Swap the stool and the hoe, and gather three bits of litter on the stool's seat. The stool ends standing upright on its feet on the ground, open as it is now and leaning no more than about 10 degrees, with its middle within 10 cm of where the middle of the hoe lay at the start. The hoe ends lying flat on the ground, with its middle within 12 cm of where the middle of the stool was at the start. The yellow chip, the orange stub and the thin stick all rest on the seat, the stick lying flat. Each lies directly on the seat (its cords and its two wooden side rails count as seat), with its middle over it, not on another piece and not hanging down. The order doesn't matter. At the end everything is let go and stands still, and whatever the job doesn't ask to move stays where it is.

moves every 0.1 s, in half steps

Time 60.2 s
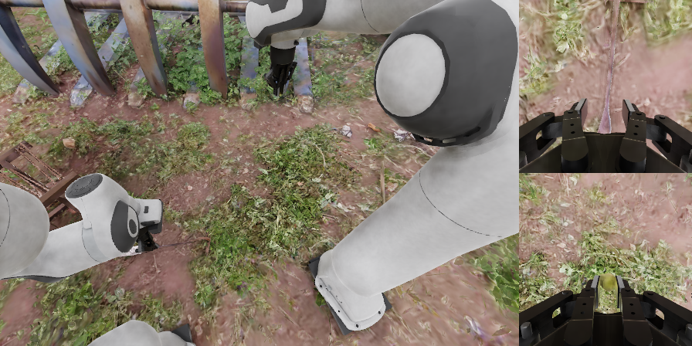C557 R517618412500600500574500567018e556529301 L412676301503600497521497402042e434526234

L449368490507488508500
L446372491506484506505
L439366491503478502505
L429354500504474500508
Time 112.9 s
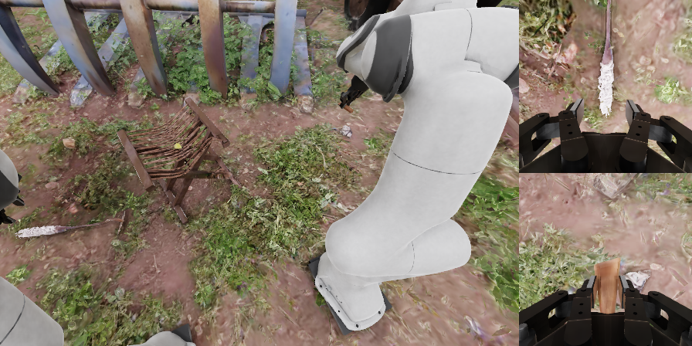C557 R593655441487597519587502549026e567542328 L305660317479598498512500401050e408544267

R430454452497496494490
R444462457497496494490
R439460457497496496490
R437458456
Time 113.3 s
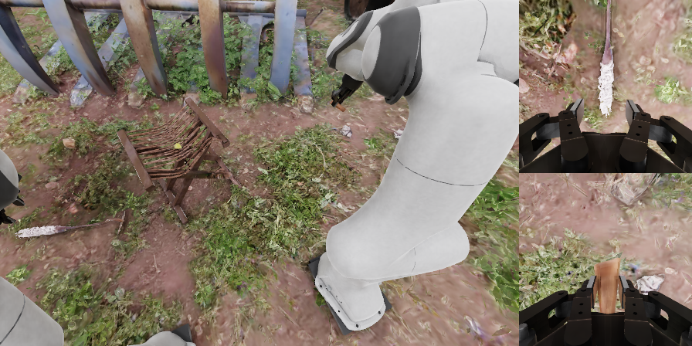C557 R582651438487597519587502550026e565538323 L305660317479598498512500401050e408544267

R432456453497498496490
R445460458498498495490
R441458458498496495490
R437458456498496495490
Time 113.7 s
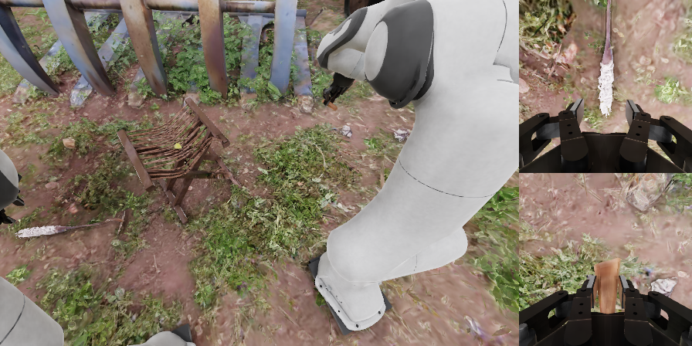C557 R572646435487597519586502550026e563535317 L305660317479598498512500401050e408544267

R429456454498496495490
R444462460
R443460459
R441460458
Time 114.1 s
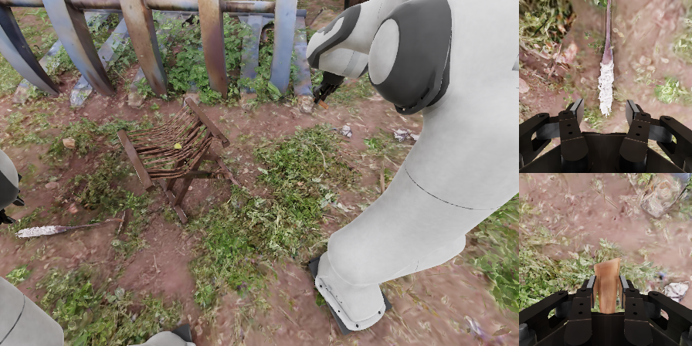C557 R561642432487597519586501551026e561533312 L305660317479598498512500401050e408544267

R433458456
R447464459
R444462457497496496490
R444460457497496496490
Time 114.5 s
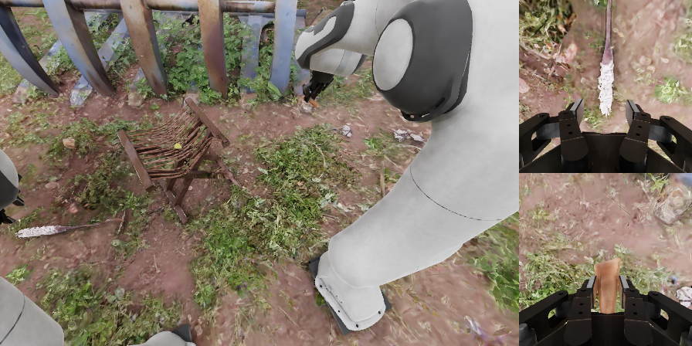C557 R550637429487597519586501551026e560531308 L305660317479598498512500401050e408544267

R436458455496496495490
R450464458496496495490
R446462457496496495490
R445460456497496494490
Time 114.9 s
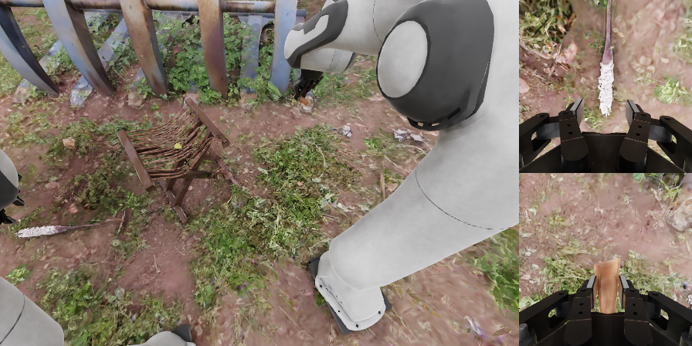C557 R539633426486597520585502553026e559529304 L305660317479598498512500401050e408544267

R439458453495498493490
R453464458497498494490
R451462457497498494490
R449462456497496494490
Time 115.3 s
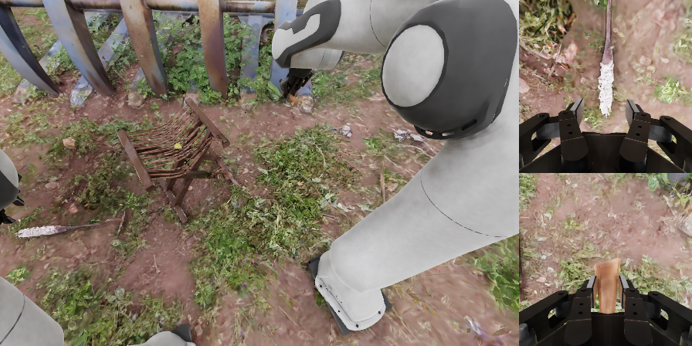C557 R528629423486597519585502553026e559529301 L305660317479598498512500401050e408544267

R443460455495496493490
R456464460497498494490
R452462462497498494490
R450460466498498492490
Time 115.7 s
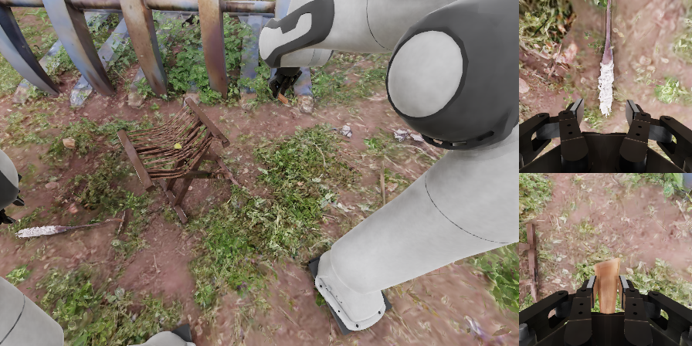C557 R517625419485597519584503554026e558528298 L305660317479598498512500401050e408544267

R442456464498498492490
R456460471498498492490
R452460471498498492490
R450460470498498492490
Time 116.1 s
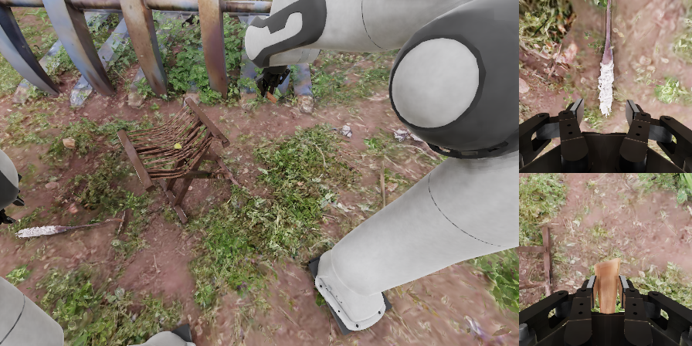C557 R506621415484597519584503555026e557527296 L305660317479598498512500401050e408544267

R441458470498498492490
R457464474498498492490
R453464474498498492490
R451466473499498490490
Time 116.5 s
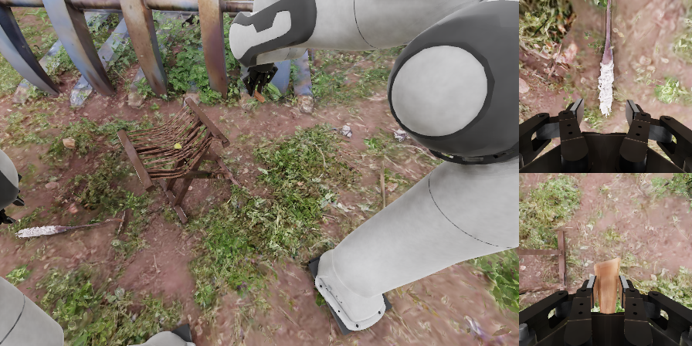C557 R495617411484597518583504556026e556527296 L305660317479598498512500401050e408544267

R442464472499498490490
R455470478499498490490
R451472477499498490490
R448476478499500490490
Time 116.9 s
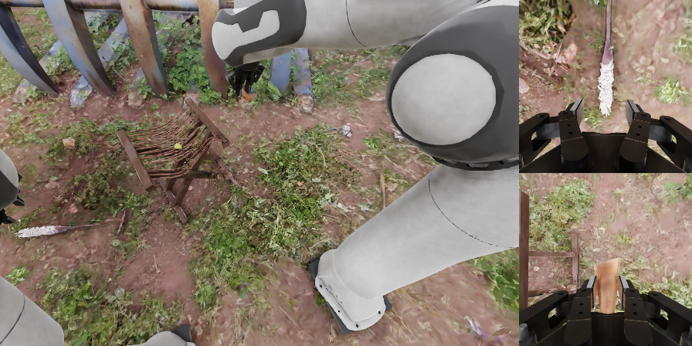C557 R485614407483597518582504557026e554527295 L305660317479598498512500401050e408544267

R439476478499500490490
R451482485499500490490
R446486486499498490490
R442490489500498488490
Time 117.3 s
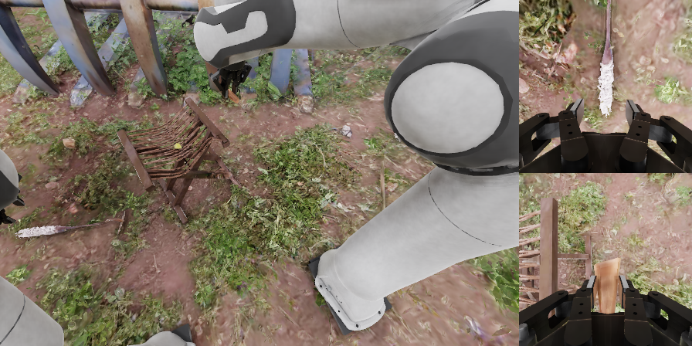C557 R474611402483597517582504558026e552528295 L305660317479598498512500401050e408544267

R432492487500500488490
R447494493500500488490
R440494492499500490490
R439496491499500490490
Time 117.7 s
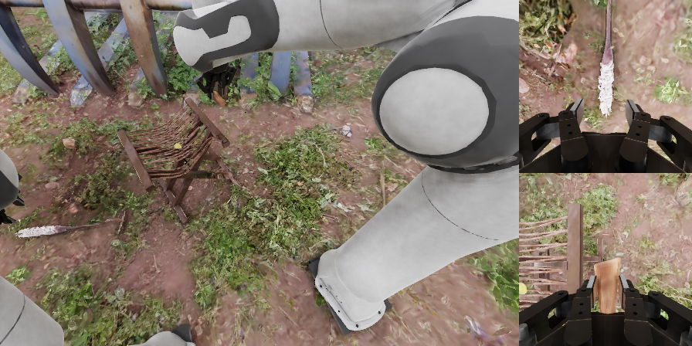C557 R463610398483597517581504558025e549528296 L305660317479598498512500401050e408544267

R431496489501500489490
R446496495501500489490
R440498492501498489490
R439498491501498489490
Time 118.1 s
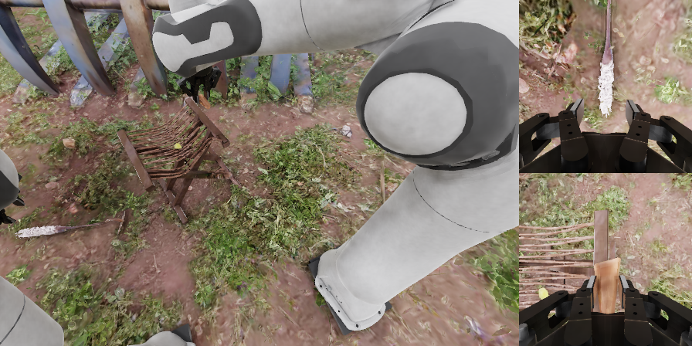C557 R452610393483597516581504559025e546530298 L305660317479598498512500401050e408544267

R431498489501500489490
R444498494501500489490
R440500492501500489490
R438500493501500489490
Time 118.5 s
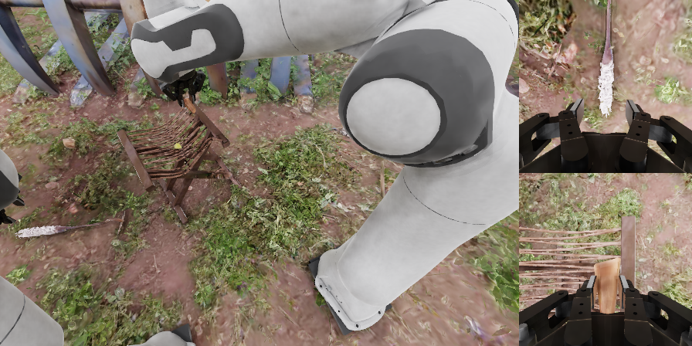C557 R442610389483597516580504560025e541532300 L305660317479598498512500401050e408544267

R428500490501500489490
R443498496503500490490
R438504496503500490490
R436510496503500490490
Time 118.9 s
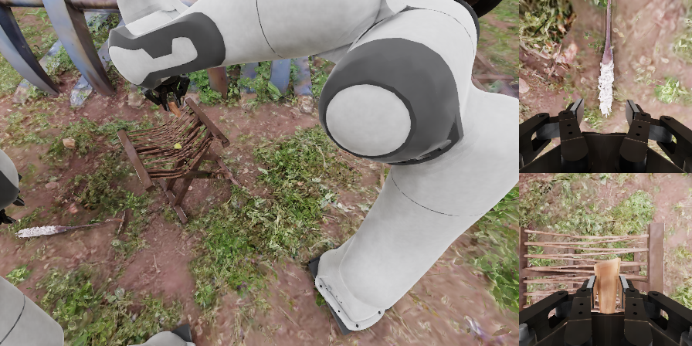C557 R431611385483597515580505560025e536534303 L305660317479598498512500401050e408544267

R427514492503500490490
R442512498503500490490
R455534503503500490490
R471554511503502490490
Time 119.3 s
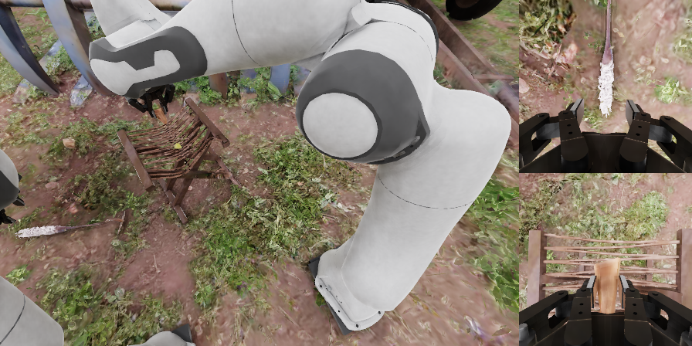C557 R421614380483597514579505561025e531537305 L305660317479598498512500401050e408544267

R481566514505502491490
R486554517507502492490
R492550518507502492490
R499542518507500492490
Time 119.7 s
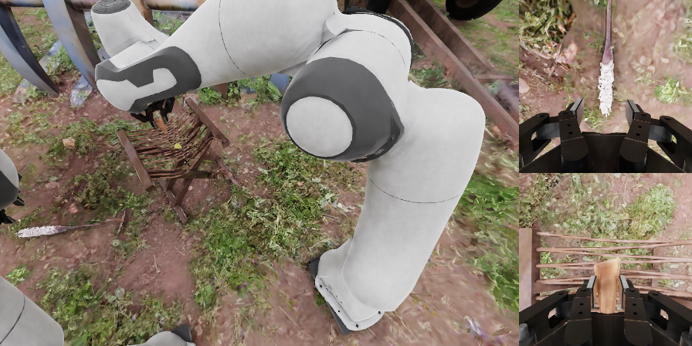C557 R418623380484598514579504561025e528540308 L305660317479598498512500401050e408544267

R504536518508500493490
R505532519507500495490
R509530517507502495490
R510526515507502492490
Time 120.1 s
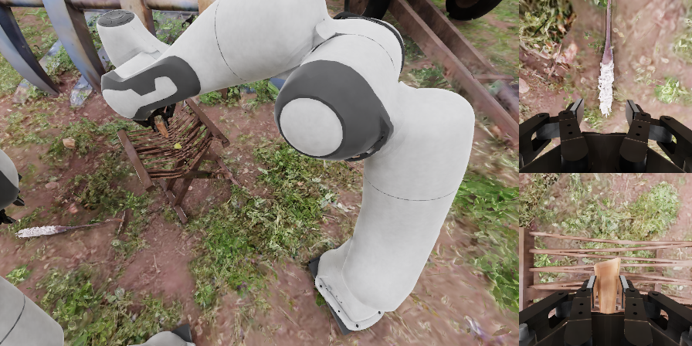C557 R418628380484598514579505561025e526541309 L305660317479598498512500401050e408544267

R512522516507502492490
R511520517508500493490
R511520517507500495490
R511520517507500495490
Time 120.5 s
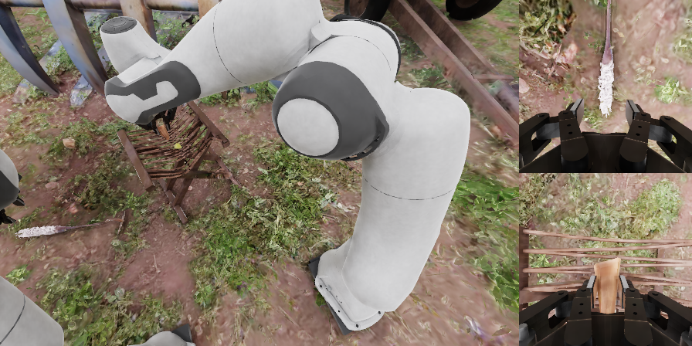C557 R417631380484598514579505561025e526542309 L305660317479598498512500401050e408544267

R512516516508500493490
R513510518508500493490
R513506518508500493490
R511502517508502493490
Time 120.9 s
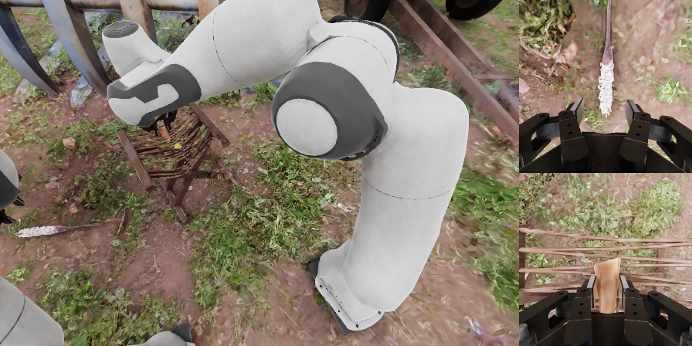C557 R417632380484598514579504561025e525542310 L305660317479598498512500401050e408544267

R511502517507502492490
R511502517507502492490
R510502515506500494490
R508502511
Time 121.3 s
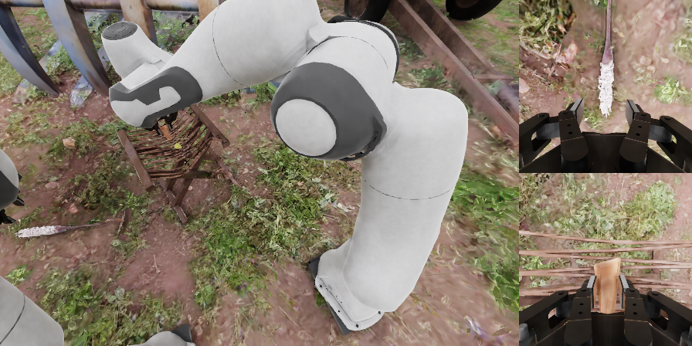C557 R419633382486598517579501561025e525542310 L305660317479598498512500401050e408544267

R504500505
hold
hold
hold
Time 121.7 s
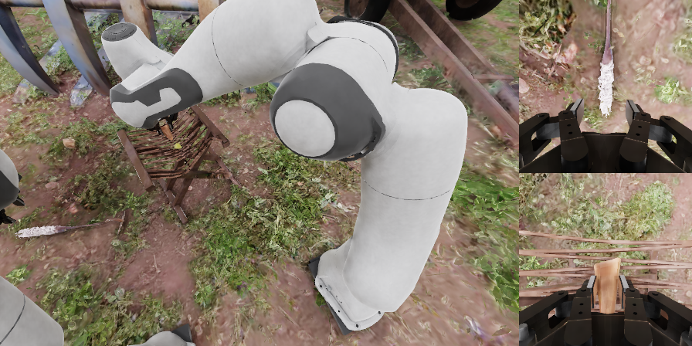C557 R419633382487598517579500561025e525542310 L305660317479598498512500401050e408544267

hold
hold
hold
hold
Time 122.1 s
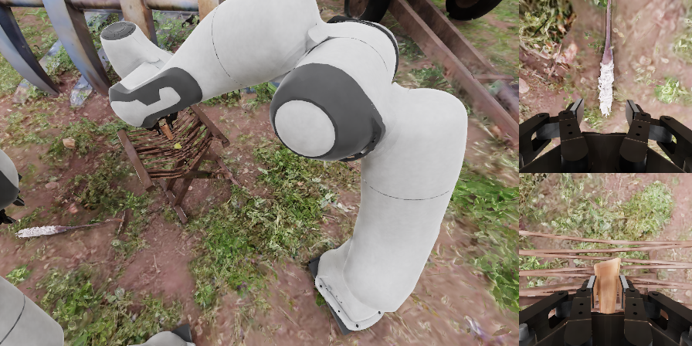C557 R419633382487598517579500561025e525542309 L305660317479598498512500401050e408544267

hold
hold
hold
R499502502499500502517
R499502502499500502517
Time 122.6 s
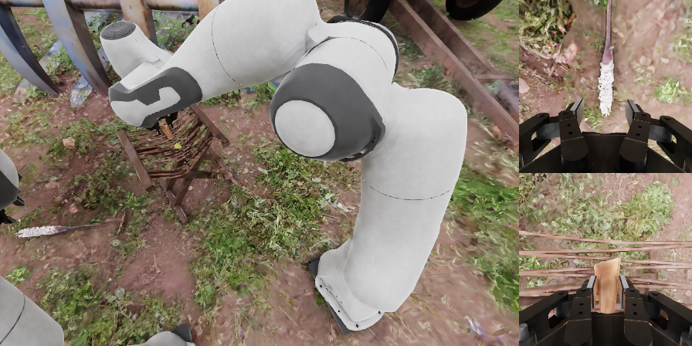C557 R419633382487598517580500561029e525542310 L305660317479598498512500401050e408544267

R499502502499500502517
R499500502499500502510
R498500499
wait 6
R498470499
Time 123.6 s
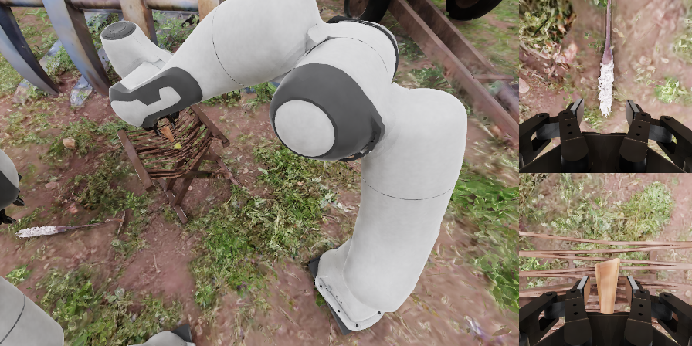C557 R419632383487598517580500561042e525542310 L305660317479598498512500401050e408544267

R498440499
R520400497
R544368495497502498500
R577384490495504497500
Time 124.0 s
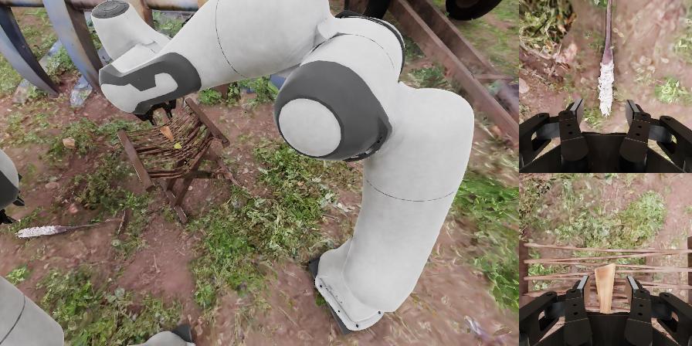C557 R420621385486597518581501559042e527541308 L305660317479598498512500401050e408544267

R600410485493506496500
R613444482490508497500
R598476479491506495500
R605494476491504495500
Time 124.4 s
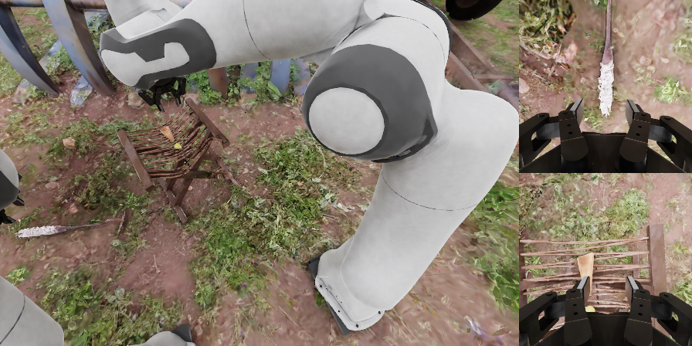C557 R431611386487598516584502554042e534536304 L305660317479598498512500401050e408544267

R609500473491504495500
R617500474491506495500
R606498474493504496500
R609494473492504498500
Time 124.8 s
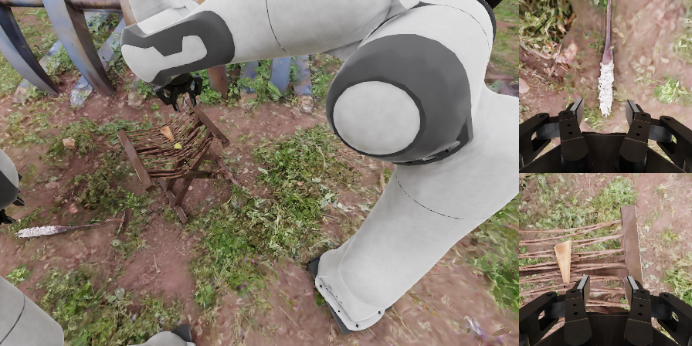C557 R443612387490598514587502550042e540532301 L305660317479598498512500401050e408544267

R611494472492506498500
R620494473492506498500
R604496473494504499500
R608496471494504499500
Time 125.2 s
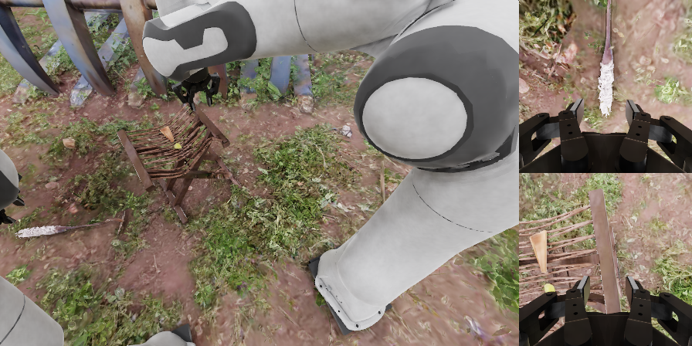C557 R455612388491599512589503545042e546529297 L305660317479598498512500401050e408544267

R609498469494506499500
R616500468491506500500
R600498468493504501500
R604500469491506500500
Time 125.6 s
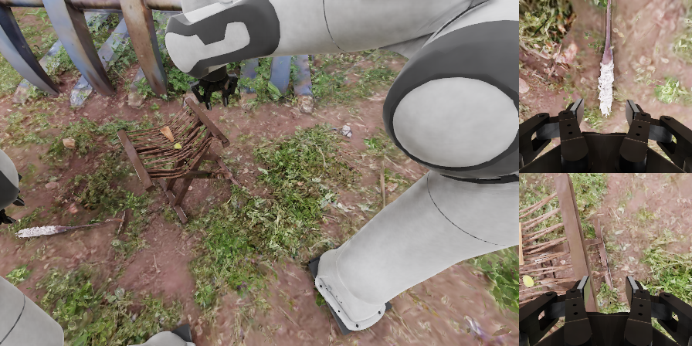C557 R468612388492599510591503540042e551527293 L305660317479598498512500401050e408544267

R605500467491506500500
R613502465491506500500
R597502465493504501500
R601504462493504501500
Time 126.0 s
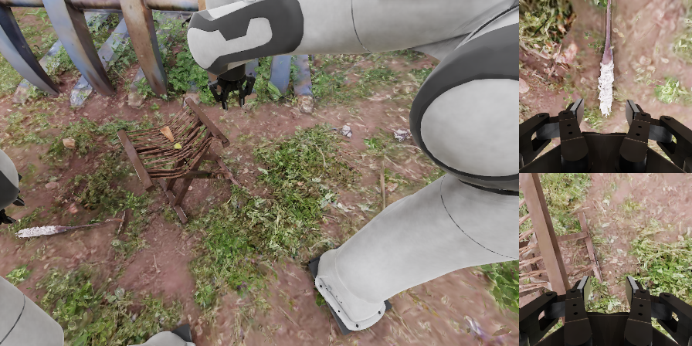C557 R481613388493599508593504535042e556526289 L305660317479598498512500401050e408544267

R602506460491506500500
R610508458491506500500
R595506461493504501500
R596506459492504502500
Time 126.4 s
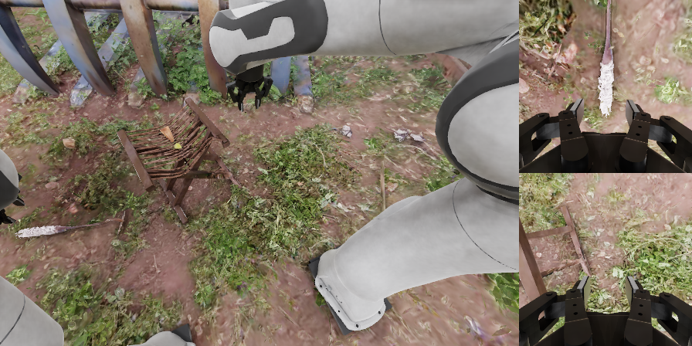C557 R493614388495600506595503531042e560525285 L305660317479598498512500401050e408544267

R598508456492506502500
R607510456490508501500
R590510456492504502500
R593510456492504502504
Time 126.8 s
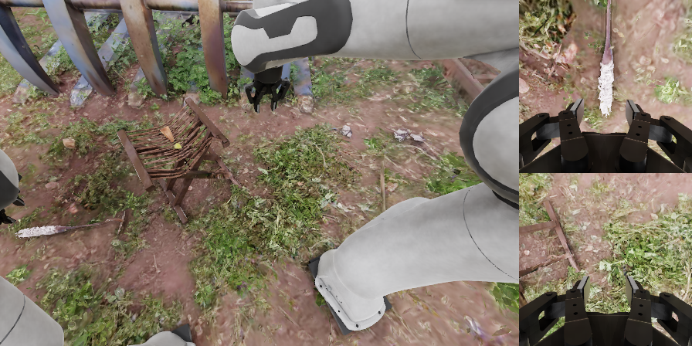C557 R506615387495600504597503525042e564525281 L305660317479598498512500401050e408544267

R594512454492504502500
R600514452492506502500
R585512453492504502500
R588514453492504502500
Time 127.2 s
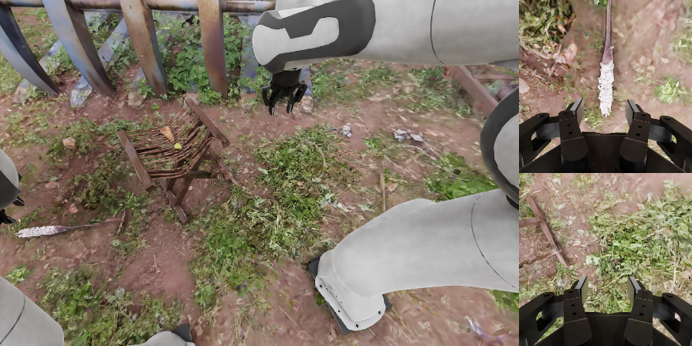C557 R518617386496600501598504520046e567525277 L305660317479598498512500401050e408544267

R591516452493506501500
R598520451493506501500
R585516453493504501500
R588518453494504499505
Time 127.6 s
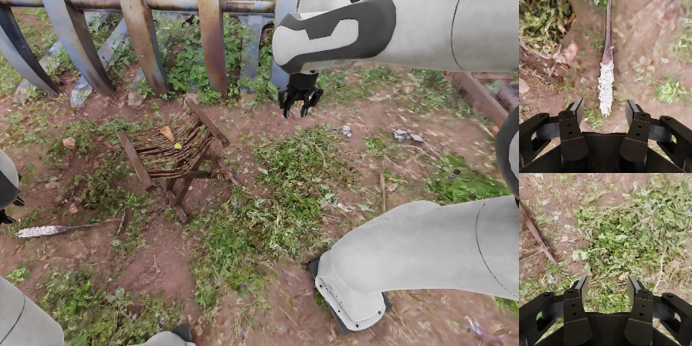C557 R530620384495600498599505514046e569525274 L305660317479598498512500401050e408544267

R592518453494504499505
R601520451494504499505
R588518453
R591518452495502497500
